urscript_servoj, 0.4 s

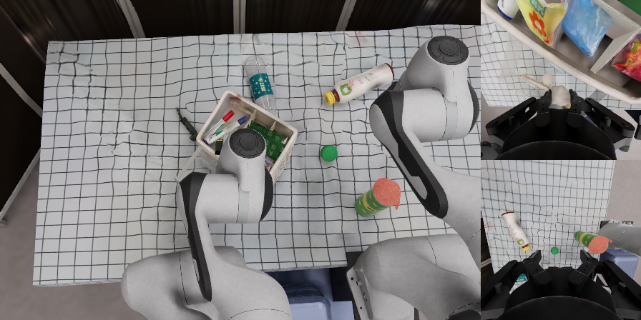R joints 1 -39 0 -154 -1 112 45, 321 -245 297, -5 -1 -100, -100 -3 5, 85. L joints 6 -59 -45 -175 -34 113 -42, 206 156 178, -8 15 -99, -9 -99 -14, 36. Camera -61 141 1352, 29 -2 -96, -6 -100 0
servoj([0.0185, -0.6889, -0.0034, -2.6912, -0.0138, 1.9541, 0.7837]) # right
rq_move(0) # right
servoj([0.1051, -1.0332, -0.7852, -3.0462, -0.5896, 1.9648, -0.7297]) # left
rq_move(146) # left

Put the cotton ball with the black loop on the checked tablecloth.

servoj([0.1311, -1.1920, -0.6794, -2.9693, -0.4933, 1.7528, -0.7019]) # left
rq_move(228) # left
